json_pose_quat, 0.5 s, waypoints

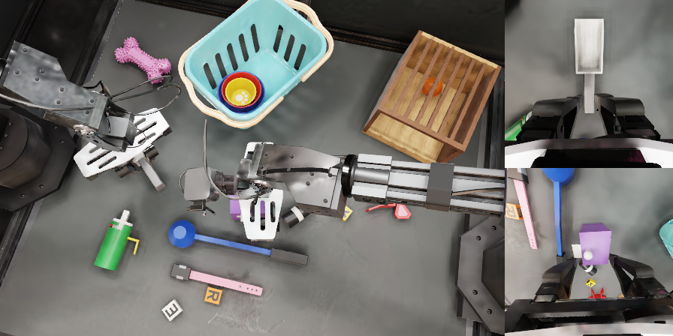R 14 -11 60, 0 1 -100, 97 24 0, 70. L 30 216 59, 0 0 -100, 75 -66 0, 27. Camera -115 -29 700, 28 8 -96, 24 -97 -1
{"right": {"position": [0.014, -0.011, 0.060], "rotation": [0.003, -0.617, -0.787, -0.002], "gripper": 0.070}, "left": {"position": [0.030, 0.216, 0.059], "rotation": [0.002, 0.911, 0.412, 0.000], "gripper": 0.027}}

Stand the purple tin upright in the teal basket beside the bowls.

{"right": {"position": [0.014, -0.011, 0.059], "gripper": 0.015}, "left": {"rotation": [0.002, 0.911, 0.413, 0.000]}}
